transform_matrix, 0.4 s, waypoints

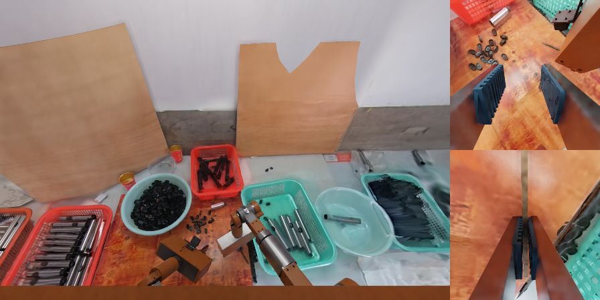R 375 -51 27, 5 -8 -100, 49 -86 9, 4. L 342 96 140, 56 -34 -76, -52 -85 0, 34. Base. Camera 58 1 954, 69 0 -73, 0 -100 -1
right matrix: 0.869 0.493 0.048 0.375 0.496 -0.865 -0.079 -0.051 0.003 0.093 -0.996 0.027; gripper: 0.004
left matrix: 0.648 -0.520 0.557 0.342 -0.395 -0.854 -0.337 0.096 0.651 -0.002 -0.759 0.140; gripper: 0.034
base: 0.000 0.000 0.000

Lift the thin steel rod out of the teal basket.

right matrix: 0.872 0.487 0.047 0.374 0.489 -0.868 -0.086 -0.054 -0.001 0.099 -0.995 0.033; gripper: 0.000
left matrix: 0.647 -0.520 0.558 0.342 -0.396 -0.854 -0.337 0.096 0.652 -0.003 -0.758 0.140
